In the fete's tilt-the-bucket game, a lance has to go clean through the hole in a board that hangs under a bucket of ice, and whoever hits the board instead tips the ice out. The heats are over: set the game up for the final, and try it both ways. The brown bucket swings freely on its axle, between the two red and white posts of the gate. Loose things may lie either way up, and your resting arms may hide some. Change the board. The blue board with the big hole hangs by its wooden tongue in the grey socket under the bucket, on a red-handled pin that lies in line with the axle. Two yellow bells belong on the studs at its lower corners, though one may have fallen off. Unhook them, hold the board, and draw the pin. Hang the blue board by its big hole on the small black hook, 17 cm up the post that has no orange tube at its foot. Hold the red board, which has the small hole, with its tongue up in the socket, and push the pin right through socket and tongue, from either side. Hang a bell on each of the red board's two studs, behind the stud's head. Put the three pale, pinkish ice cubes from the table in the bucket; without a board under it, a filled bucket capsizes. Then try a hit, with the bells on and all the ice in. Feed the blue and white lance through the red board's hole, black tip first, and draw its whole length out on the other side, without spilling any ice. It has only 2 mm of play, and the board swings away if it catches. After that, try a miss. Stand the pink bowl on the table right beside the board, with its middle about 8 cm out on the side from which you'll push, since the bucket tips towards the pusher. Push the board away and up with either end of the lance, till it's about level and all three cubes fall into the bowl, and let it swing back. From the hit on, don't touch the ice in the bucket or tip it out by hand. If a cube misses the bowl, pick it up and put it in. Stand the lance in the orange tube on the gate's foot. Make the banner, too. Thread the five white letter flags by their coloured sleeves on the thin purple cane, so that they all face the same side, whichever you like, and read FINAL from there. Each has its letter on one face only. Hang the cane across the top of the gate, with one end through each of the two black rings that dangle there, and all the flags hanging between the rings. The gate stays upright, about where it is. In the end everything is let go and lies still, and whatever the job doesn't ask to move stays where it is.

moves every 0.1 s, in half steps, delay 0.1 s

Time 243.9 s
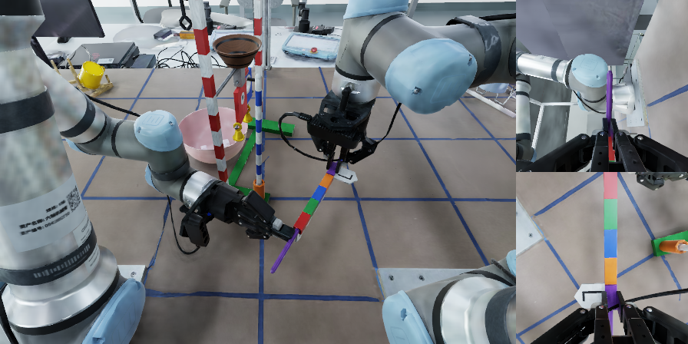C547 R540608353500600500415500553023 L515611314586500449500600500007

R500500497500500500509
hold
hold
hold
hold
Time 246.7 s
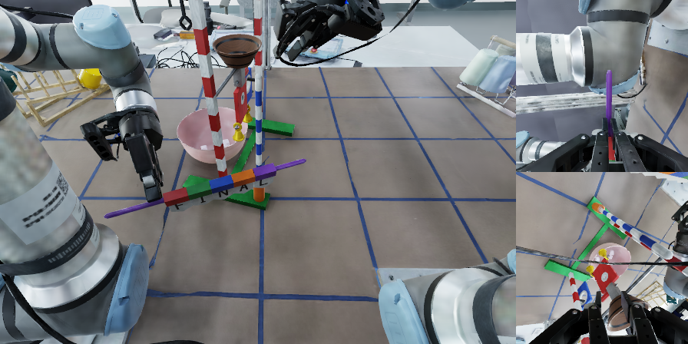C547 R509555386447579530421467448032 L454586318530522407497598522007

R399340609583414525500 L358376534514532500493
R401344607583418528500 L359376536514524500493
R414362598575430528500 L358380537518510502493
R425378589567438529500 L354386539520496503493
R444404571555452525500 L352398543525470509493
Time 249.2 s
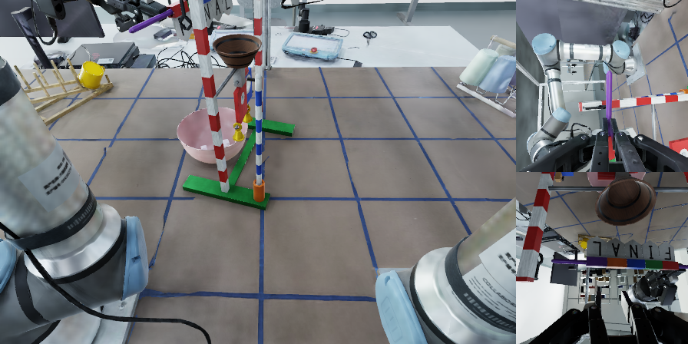C547 R489523408414544527471502404032 L465538374588526461476596511007

L533504496499488499493
L517502497500494500493
L509502497
L504500499
hold
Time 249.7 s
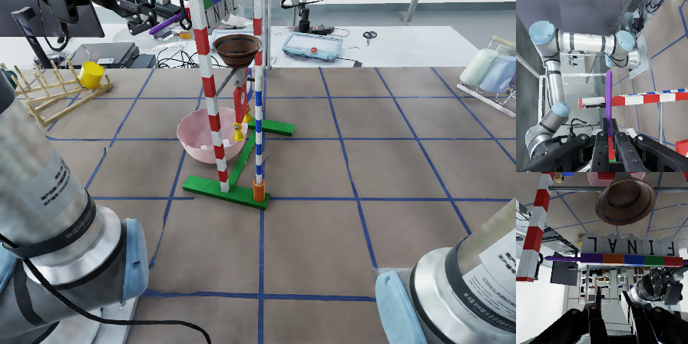C547 R489523408414544527471502404032 L469538374590526465476597510007

hold
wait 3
R490502513496502493500
R480504525492502486500
R451510547482504467500
R424516565473504449500
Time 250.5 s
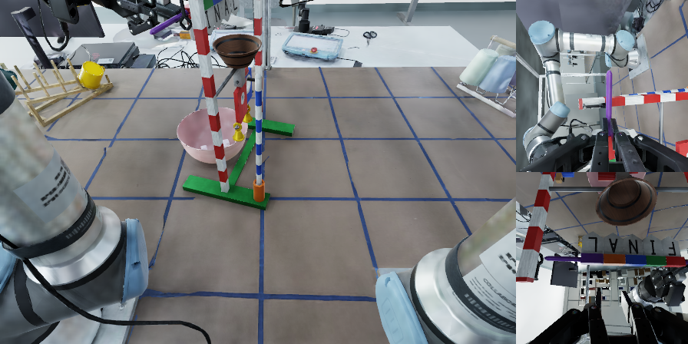C547 R487523410416548527470501405032 L469538374590526465476597510007

R404524559469504427500
R392530546467502412500
R402530520472498410500
R418528496477494413500
R441520482486494430500
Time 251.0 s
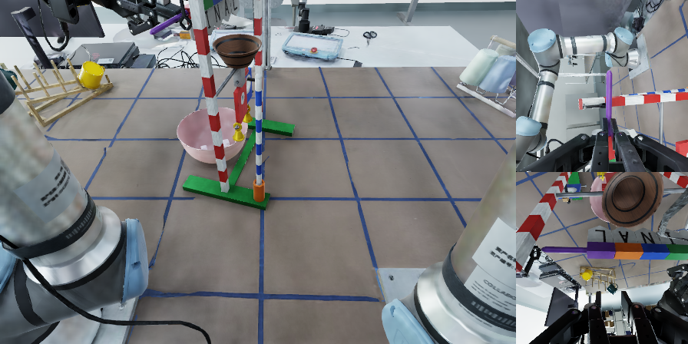C547 R473527418442580517469498405032 L469538374590526465476597510007

R458514477491494445500
R476508481495494463500
R486506488496496479500
R493504493497498489500
R497502497
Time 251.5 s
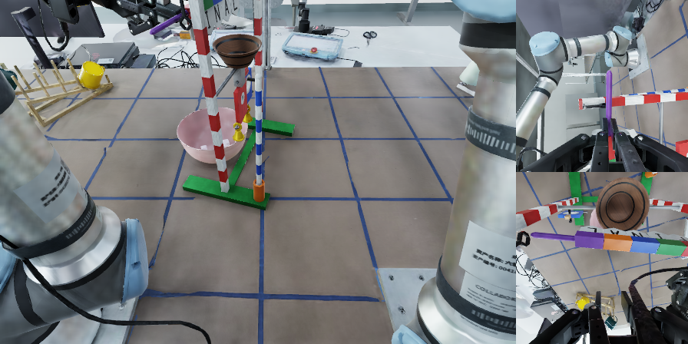C547 R468529415462592512472501404032 L469538374590526465476597510007

hold
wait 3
L496500504
L491500508
L491500514
L493498518
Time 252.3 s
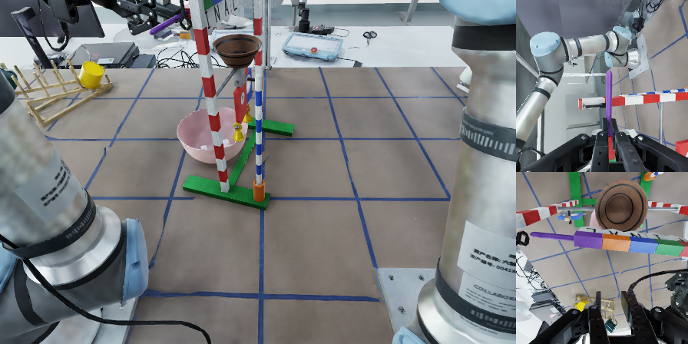C547 R468529415463592512472501404032 L468538374590526465476597510007

L497498520
L501500521
L505500523
L508500523
L511500528
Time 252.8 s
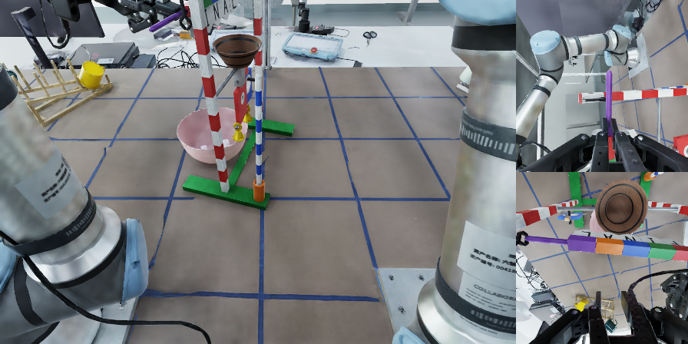C547 R468529415463592512472501404032 L468538377590526465476597510007

L514500534
L516500537
L516500540
L512500530
L510498521
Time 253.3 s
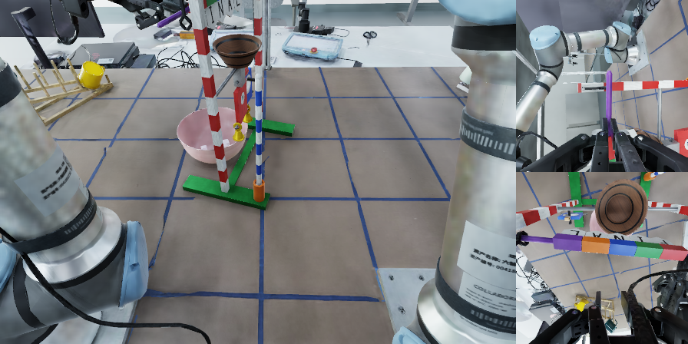C547 R468529415463592512472501404032 L470538382590526465476597510007

L505498511
L503498506
L501500504
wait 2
L501498507
L504498510
L508498523
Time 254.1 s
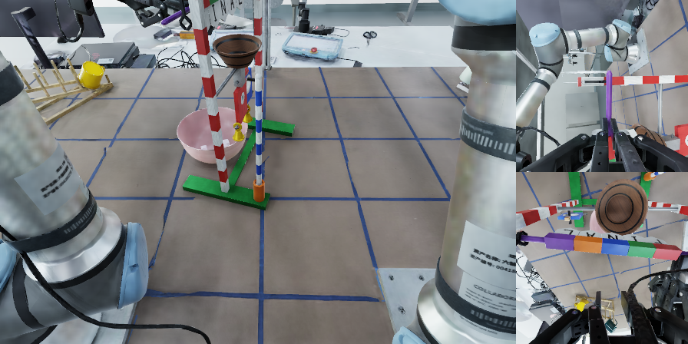C547 R468529415463592512472501404032 L471538384590526465476597510007

L514498531
L518500533500498500493
L522500531500494500493
L528500520500490500493
L531502509501486499493
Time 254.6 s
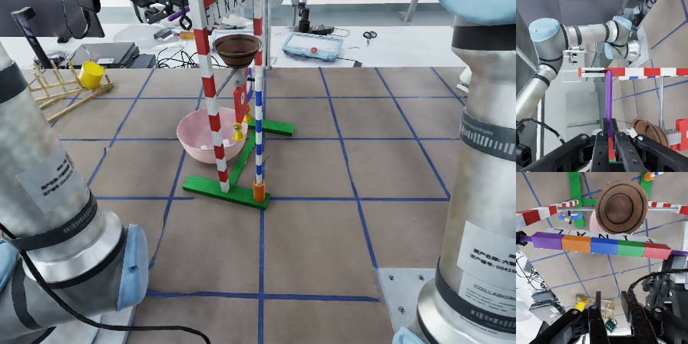C547 R468529415463592512472501404032 L473538388590526466476597510007

L533502499501484499493
L534502492501484499493
L526500492501486499493
L518500493500492500493
L510500496
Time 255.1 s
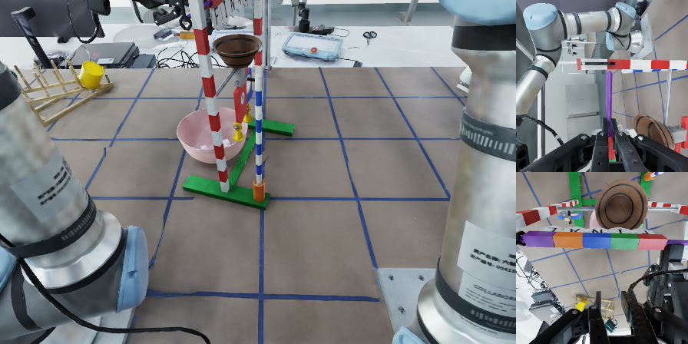C547 R468529415463592512472501404032 L478539388593526473476597508007

L506500497
hold
hold
hold
hold
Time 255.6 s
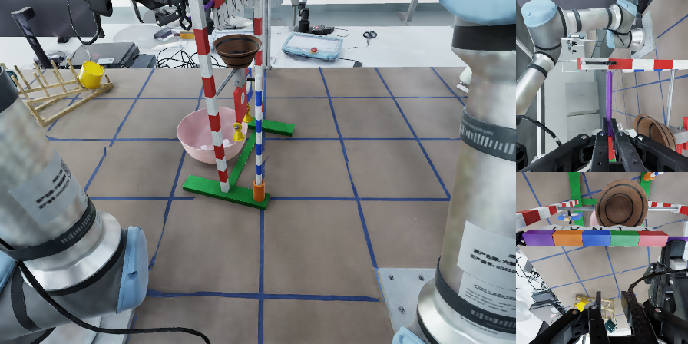C547 R468529415463592512472501404032 L479539388593526474475597508007

hold
L497498494
L497498491
L496498487
L493500484
L493500482
L492500480
L490500476
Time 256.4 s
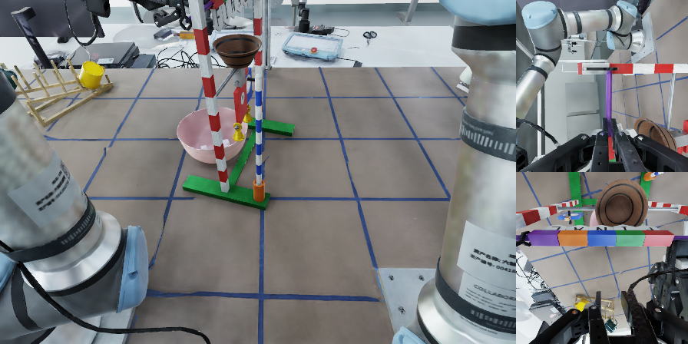C547 R468529415463592512472501404032 L478538386593526474476597508007

L491500473
L489500472
L488500470
L492500477
L493500484
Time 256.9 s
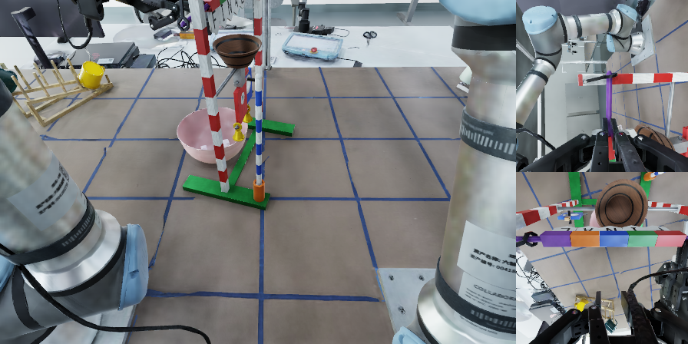C547 R468529415463592512472501404032 L477538381593526474475597508007

L496500493
L497500497
hold
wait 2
R520496497500500503500 L499502499
R537494495500498506500 L499504499
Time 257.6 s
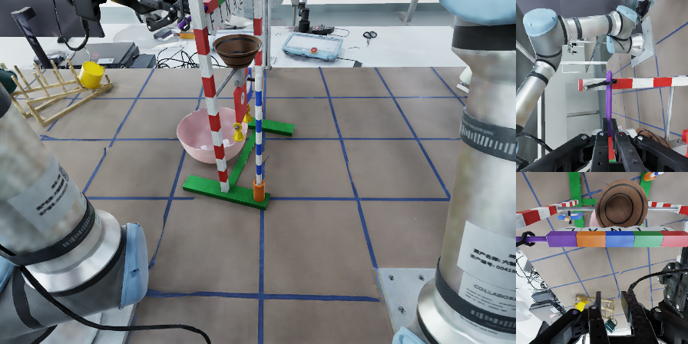C547 R468529415463592512472501404032 L476538380593526474476597508007

R581486486498496513500 L500504500
R619480476497496520500
R652476459497494528500 L500502500500500500523
R676476443498494535500 L500502500500500500523
R682480427504496541500 L500502500500500500523
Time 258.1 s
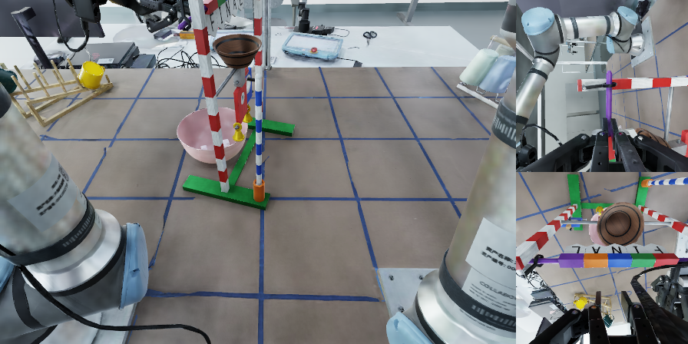C547 R484526411454588510474497404032 L476539380593526474476597508007

R682486412506496544500 L500502500500500500523
R660494409511498543500 L482496504501500501516
R639500410515500541500 L460490508
R604504427515502533500 L429478513
R579506440514502526500 L401468518
